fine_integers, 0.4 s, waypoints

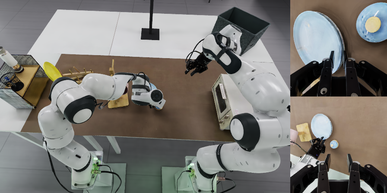R 494 -267 302, -2 42 -91, 4 -91 -42, 42. L 444 -16 39, 48 11 -87, -83 -27 -49, 22. Camera -183 -1 1040, 55 1 -84, 4 -100 2
49369,-26699,30249,-27063,-596,130,4152,44413,-1640,3880,-21853,16087,-4666,2232

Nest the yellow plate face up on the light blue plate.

49347,-26716,30244,-27077,-622,141,4189,43451,-1678,7181,-21797,16073,-4580,2171
